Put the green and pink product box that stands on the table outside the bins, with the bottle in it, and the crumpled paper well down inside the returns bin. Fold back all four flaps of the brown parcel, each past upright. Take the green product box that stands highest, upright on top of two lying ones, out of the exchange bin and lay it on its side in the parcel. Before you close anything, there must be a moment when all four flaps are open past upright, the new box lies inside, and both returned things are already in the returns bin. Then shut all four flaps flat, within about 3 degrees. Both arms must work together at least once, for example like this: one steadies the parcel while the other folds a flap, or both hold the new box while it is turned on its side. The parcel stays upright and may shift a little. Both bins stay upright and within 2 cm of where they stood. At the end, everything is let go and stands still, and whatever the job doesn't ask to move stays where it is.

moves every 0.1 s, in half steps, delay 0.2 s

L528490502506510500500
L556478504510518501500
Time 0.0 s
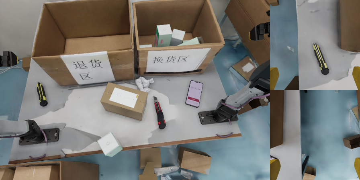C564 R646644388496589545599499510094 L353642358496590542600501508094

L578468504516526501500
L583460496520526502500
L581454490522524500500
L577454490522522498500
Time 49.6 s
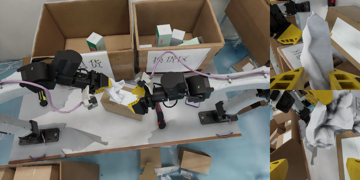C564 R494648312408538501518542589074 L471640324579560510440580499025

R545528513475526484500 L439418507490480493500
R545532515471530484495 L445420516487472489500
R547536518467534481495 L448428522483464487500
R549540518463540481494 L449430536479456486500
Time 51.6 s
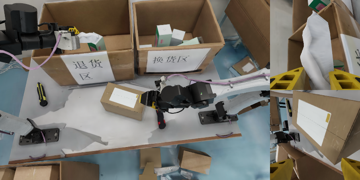C564 R507669316423561519562579500061 L444614364562552558500574433025

R513546511484520497500 L438478545489468489500
R513522511492514497500 L438478547489466489500
R515512511496510496500 L441478542491468489500
R517516511498508494500 L437482543489466489500
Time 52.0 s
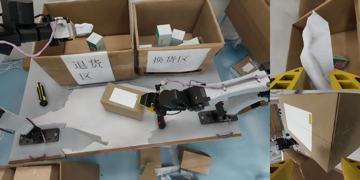C564 R507676316423561519559579485061 L438613374555553564515570430025

R521518512501506490500 L434484547487464489500
R521520512501506490500 L441480540489468491500
R523522512503506488500 L439496539485466491500
R523522512503506488500 L435510537481464492500
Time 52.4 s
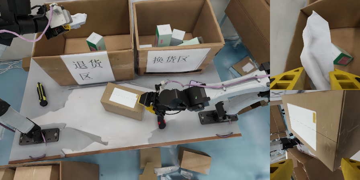C564 R506675316422559519557581483061 L431612385547554569531564429025

R523522512503506488500 L446508522484472495500
R523522514503506488500 L448524520480470494500
R523522514503506488500 L451540514474468496500
R523522514503506488500 L457528509480474496500
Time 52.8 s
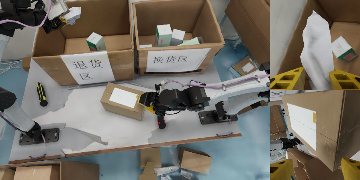C564 R506675316422559519556581483061 L425615393538559571544556430025

R523522512503506488500 L462542505478474498500
R523522512503506488500 L464552497476474498500
R523522512503504488500 L466554493476476498500
R523520512503504488500 L464564495474474500500
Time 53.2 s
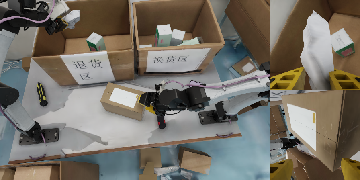C564 R506675316422559519556581482061 L421623397532566568554546429025

R521520512503504488500 L464568495474474500500
R521518510503504488500 L468568496474476500500
R521518512503504488500 L468574498472476500500
R521518512503504488500 L470574502472474500500
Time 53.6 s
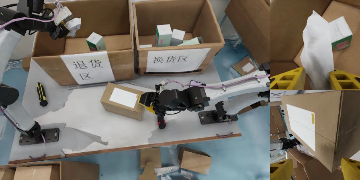C564 R506675316422559520557581482061 L419635398526575561562535430025

R521518512503504490500 L470570500474476500500
R521518510503504490500 L472574498472478502500
R521518510503504490500 L472576494472478502500
R519516511503504490500 L472576494472478504500
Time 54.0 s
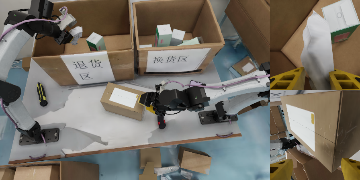C564 R506676316422559520557580482061 L417648400520584551570524433025

R519514511503504490500 L475580490469480506500
R519514509503504490500 L479580490469482506500
R519514509503504490500 L477584486469484508500
R519514509503504490500 L477558482477488506500
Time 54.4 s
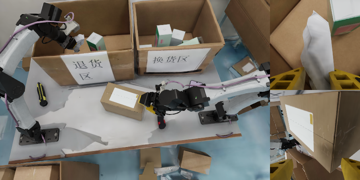C564 R506676316422560520557580482061 L415662401515590540576515437025

R519514509503504490500 L479552480477490506500
R519514509503504490500 L481544485481492507500
R517512509503504492500 L483546487481494507500
R514508507500502494500 L481546485481494509500
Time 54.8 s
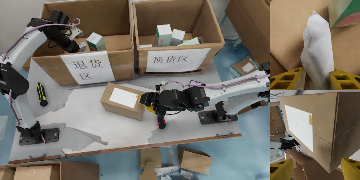C564 R507676316423560520558580482061 L415674401512595530580509440025

R510504507 L481532485483496507500
R506500504 L483522485487498507500
R506498502 L481516485489498507500
R504498500 L483514485490498505500
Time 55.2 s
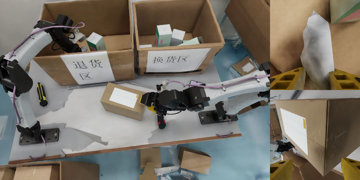C564 R508678317425563521560578482061 L415682401509597524581507442025

R504496500 L483516485490500505500
R504496500 L483520483489500507500
R504496500 L481526481487500507500
R504496500 L482530479485500509500
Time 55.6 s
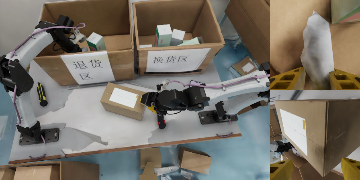C564 R508678317425563521560578482061 L415684401509597523582506443025

R504496500 L482528477485502509500
R502496500 L484514479487502507500
R502496500 L483498481492502505500
R502496498 L485492483494502506500
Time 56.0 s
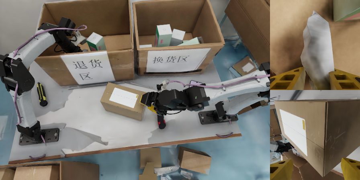C564 R508678317425563522560578482061 L414688401508598520582505443025

R502496498 L485492483494502506500
R502496498 L485492483494502506500
R502496498 L485492483494502506500
R502496498 L485492483494502506500
R502496498 L487492485494502506500
L491490489
